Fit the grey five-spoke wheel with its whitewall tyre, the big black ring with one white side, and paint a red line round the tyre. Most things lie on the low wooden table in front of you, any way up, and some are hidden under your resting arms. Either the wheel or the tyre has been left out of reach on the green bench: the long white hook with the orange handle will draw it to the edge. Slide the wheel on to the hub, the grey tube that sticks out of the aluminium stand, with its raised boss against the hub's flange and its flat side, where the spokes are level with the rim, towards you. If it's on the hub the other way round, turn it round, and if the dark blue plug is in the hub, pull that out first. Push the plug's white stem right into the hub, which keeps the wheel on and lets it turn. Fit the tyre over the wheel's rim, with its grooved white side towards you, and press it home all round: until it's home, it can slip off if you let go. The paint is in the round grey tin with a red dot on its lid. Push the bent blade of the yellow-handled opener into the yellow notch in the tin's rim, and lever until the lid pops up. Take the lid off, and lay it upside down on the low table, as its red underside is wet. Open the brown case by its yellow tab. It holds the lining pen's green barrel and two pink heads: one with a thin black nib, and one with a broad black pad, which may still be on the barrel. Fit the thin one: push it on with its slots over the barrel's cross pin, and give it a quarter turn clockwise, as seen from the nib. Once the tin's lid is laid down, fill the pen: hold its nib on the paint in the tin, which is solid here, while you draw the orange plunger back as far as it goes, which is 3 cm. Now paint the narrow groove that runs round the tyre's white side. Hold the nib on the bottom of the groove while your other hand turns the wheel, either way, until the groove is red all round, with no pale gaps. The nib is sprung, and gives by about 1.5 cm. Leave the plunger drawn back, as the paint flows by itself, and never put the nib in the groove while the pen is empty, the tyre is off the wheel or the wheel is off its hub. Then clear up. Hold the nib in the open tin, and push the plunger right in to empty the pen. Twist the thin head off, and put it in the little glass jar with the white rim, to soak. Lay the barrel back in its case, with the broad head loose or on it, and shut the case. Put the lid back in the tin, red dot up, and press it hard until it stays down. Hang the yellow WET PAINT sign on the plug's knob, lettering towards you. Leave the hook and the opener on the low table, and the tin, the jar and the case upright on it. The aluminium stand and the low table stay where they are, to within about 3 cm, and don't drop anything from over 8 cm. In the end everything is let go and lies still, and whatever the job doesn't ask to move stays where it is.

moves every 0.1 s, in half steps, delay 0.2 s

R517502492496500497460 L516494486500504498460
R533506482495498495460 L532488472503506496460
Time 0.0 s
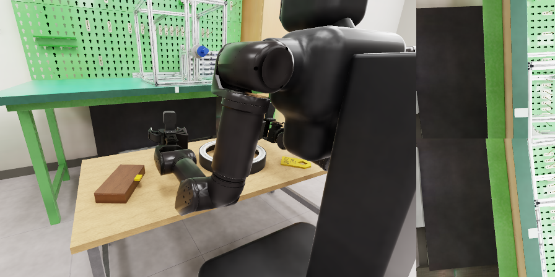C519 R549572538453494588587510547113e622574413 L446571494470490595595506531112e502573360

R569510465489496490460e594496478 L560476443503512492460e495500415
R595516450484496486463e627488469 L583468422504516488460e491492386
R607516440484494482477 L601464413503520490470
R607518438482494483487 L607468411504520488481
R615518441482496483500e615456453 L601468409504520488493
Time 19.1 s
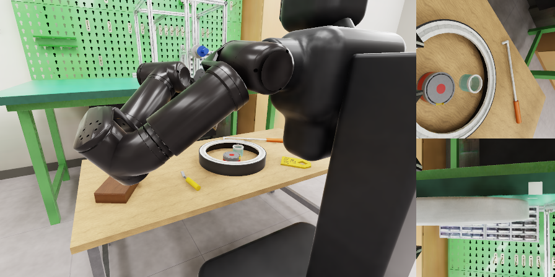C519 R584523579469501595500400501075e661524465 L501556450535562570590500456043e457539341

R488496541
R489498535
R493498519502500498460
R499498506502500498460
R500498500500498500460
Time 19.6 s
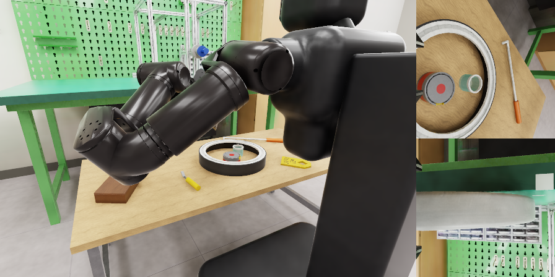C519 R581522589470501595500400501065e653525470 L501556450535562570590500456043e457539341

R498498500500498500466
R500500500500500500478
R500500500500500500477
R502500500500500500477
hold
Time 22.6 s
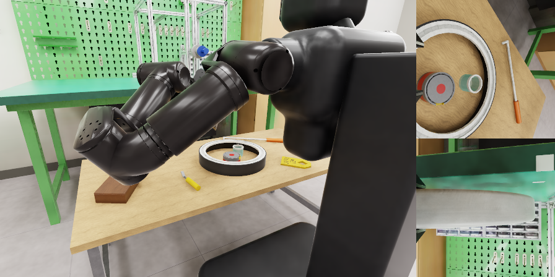C519 R581516588469501595500400501036e656522469 L501556450535562570590500456043e457539341

hold
R503498480500496500490
R505498460500492500490
R512502427500484500490
R515508403498480500490 Le489478490
R516508393498478498490 Le487476488
R512508393498478498490 L498504498
R514510393498478498490
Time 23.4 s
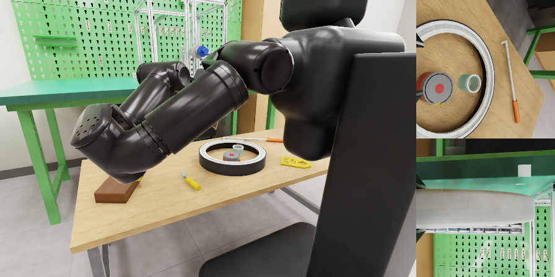C519 R585515570457500590500400500036e670515460 L501556450535562571590500456043e456537340

R516510393498478500490
R514512395498478498490
R512516397499480496490
R499526403499482496490 L508488513499512506500
R488536410499482494490 L515476526498524512500e468460560
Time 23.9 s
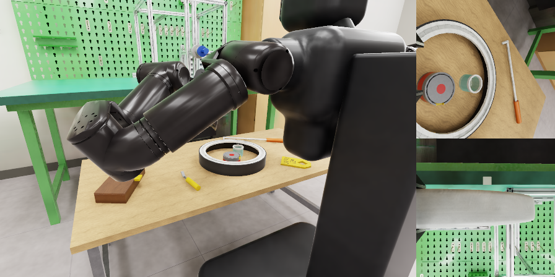C519 R588514543440499580500400499036e685496447 L501556450535562570590500456043e454535343

R468546419501484494490 L523450554497546524500e460438618
R457552428501488494490 L531434571495562534500
R445560432501490494490 L539416586495572540500e477398672
R436562435503490492490 L544410591494578542500e492372668
R432566434503490492490 L544408593494584546500e511358661
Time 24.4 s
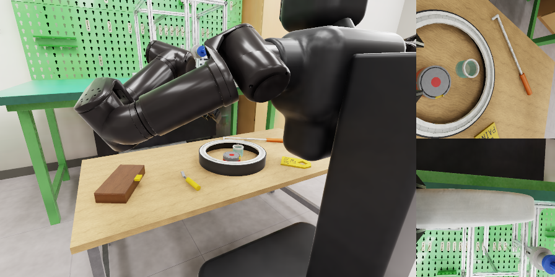C519 R579523523430499571496400494036e686492443 L507548460547571553567510426043e450523364

R432566434503490494490 L540410592493586550500e532358654
R434566437503490494490 L534416589493582550500e555370645
R434566437501492492490 L531422587494572546500
R450554451501494494490 L521444567496548532500
R465540463498494498490 L514460548497532520500
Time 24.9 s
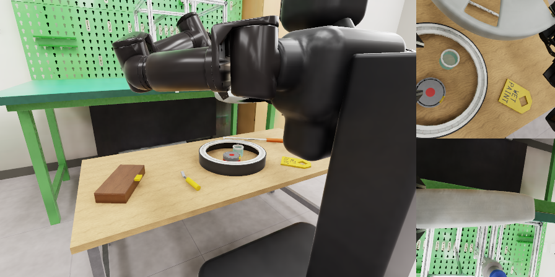C519 R562536507424500565489402487036e683510448 L518528480542590514497517401043e456499396

R484526486 L505480523499516510500
R497516496 L501492510
R502508500
R502506500
R500506500
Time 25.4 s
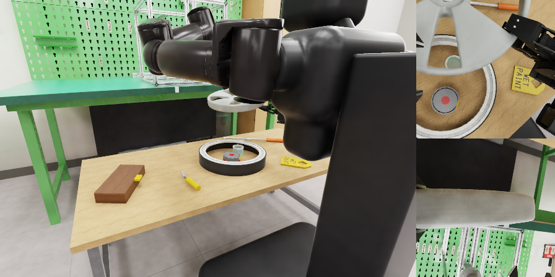C519 R557541503422500562489402486036e680520449 L519523486536593508482515403043e465491407

R500506500
R502506500
R502506500
R502506500
R500506500
R500506500
R502504500
R502504500
R500504500
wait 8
L508520501496500499500
L518542504494500499500
L527572506488502498500
L533592507484504500500
L530584504488502500500e518520519
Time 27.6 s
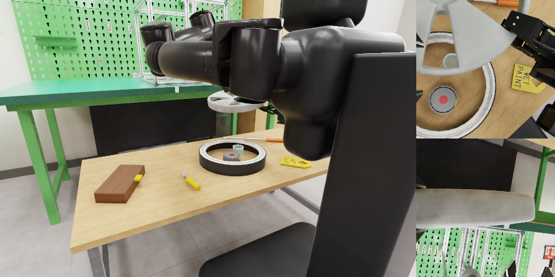C519 R557541503422501563488402487036e680520449 L522530486536593504481511402043e466493409

L524568499e509514509
L514550498
L517542496
L510526497498500500463
L506510499500500500463
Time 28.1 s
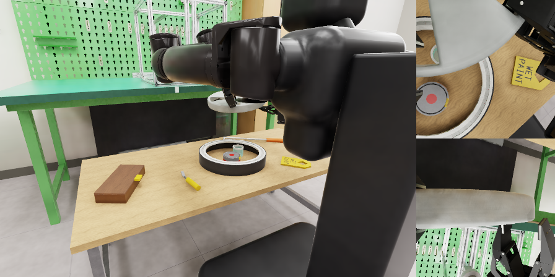C519 R557541503422501563488402487036e680520449 L528545487535594499480506402043e469498412

L502502500500500500475
L500502500500500500492
L500502500500500498492
L500500500500500498492
hold
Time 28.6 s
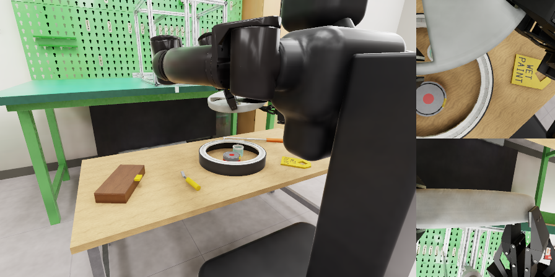C519 R557542503422501563488402487036e680520449 L528547487535594498480506402015e469499412

hold
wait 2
L500500502500500500514
L500500502500500500511
L500500500500500500508
hold
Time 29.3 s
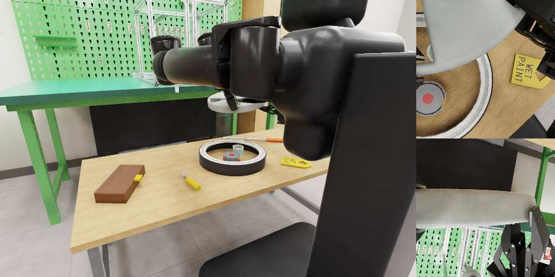C519 R557542503422501562488402487036e680520449 L528547487536593498480506402023e469499412

hold
hold
hold
L504506501508498501500
L506512503516494500500
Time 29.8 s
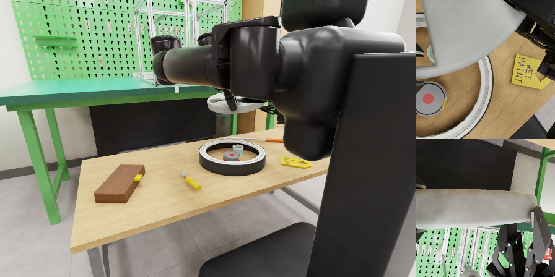C519 R557542503422501563488402487036e680520449 L528547487536593498480506402024e469499412

L502510498510496499482
L500504498502500498482
L500500500500500500488
L500500502500500500493
L500500502500500500493
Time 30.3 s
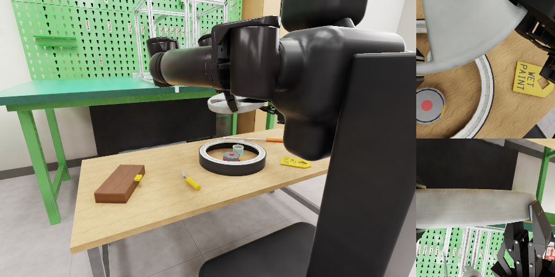C519 R557542503422501563488402487036e680520449 L529548487536593505482512402014e467500410

L500500502500500500493
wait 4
R500500500500500500536
R500500500500500500536
R502504500500502500529
R505510505498502498511
R505512505
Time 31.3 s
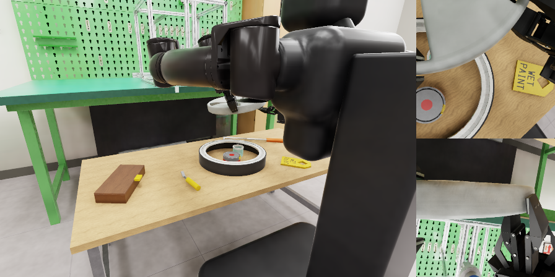C519 R556540502422499562490402485068e680520449 L529549487536593504482512402014e467500410

R505514505
R507512507
R507512507
R523512493
R539514479
R552510473490504501500 L482496500507504511490
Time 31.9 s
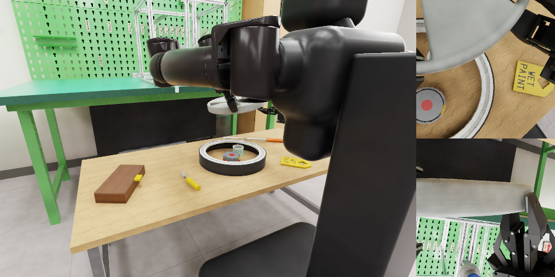C519 R557539501421498562491402485070e681517448 L529549487536593505482512402014e467500410

R559504470483506506500 L464494499511510520490
R536474501467508520480 L442490496516518532490
R512452530449508532480 L426490494519520541490
R495420552446510543486 L420488493520522543490
R492408559441512549500 L420488493518522543490
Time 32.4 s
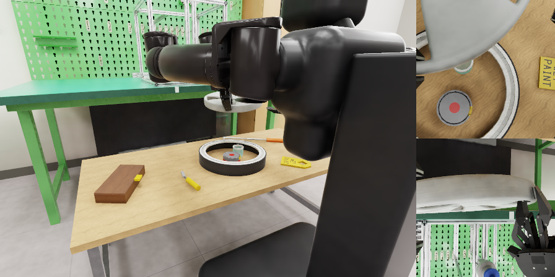C519 R566536498424502565505400508055e685503446 L518547488517598514469519407014e464495407

R489404565438512552500 L420490493518520543490
R491400569440512553500 L422490494518520543490
R487404567443512551500 L422490492518522543490
R484414560445512547500 L422488494521522541490
R464426546445512549500 L420490493521520541490
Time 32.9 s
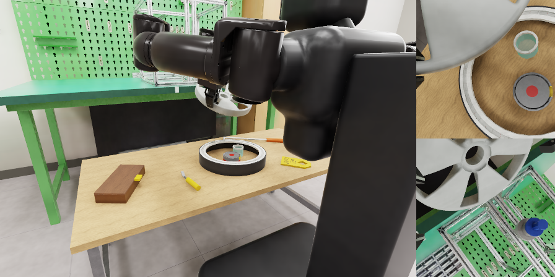C519 R563515511428506569547430554052e682500450 L498543488483593532443518419014e458488398

R447432537447512549500 L420490493519520541490
R418444521447512551500 L422490492518520543490
R403448513446512553500 L422490492519520541490e473510448
R383460500446510553500 L424492492519520541490e473516446
R375466499446512553500 L422496492519518539490
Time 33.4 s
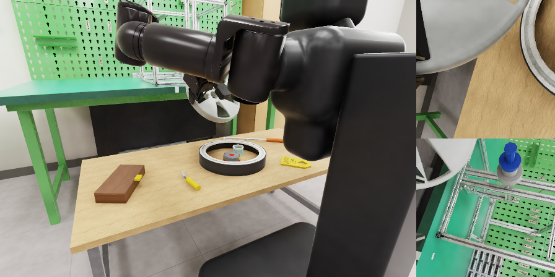C519 R547498518434508575574491567052e661519464 L478538489459573556424507436014e452486386

R366472494446510553500 L425496490519518539490
R366474492447508551500 L423494490519518541490
R368476492447508551500 L422494492519520541490
R370476493447510551500 L422496492517518539490
R398486494461508537500 L433498489514514532490
